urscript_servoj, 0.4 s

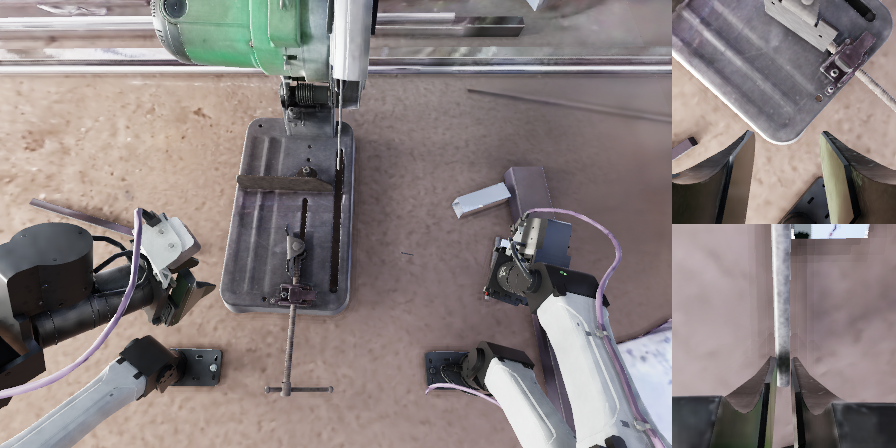R joints -14 60 30 -43 4 6, 162 -357 29, 26 -14 -95, -35 -94 4, 10. L joints -33 44 64 -63 12 11, 146 177 249, 48 -58 -66, -76 -65 0, 45. Camera 56 -31 738, 33 1 -94, 1 -100 -1
servoj([-0.2395, 1.0524, 0.5289, -0.7526, 0.0690, 0.1047]) # right
rq_move(227) # right
servoj([-0.5792, 0.7693, 1.1192, -1.0910, 0.2178, 0.1892]) # left
rq_move(123) # left

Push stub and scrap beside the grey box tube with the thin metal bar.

servoj([-0.3017, 1.0177, 0.5189, -0.7435, -0.0056, -0.0071]) # right
rq_move(255) # right
rq_move(122) # left
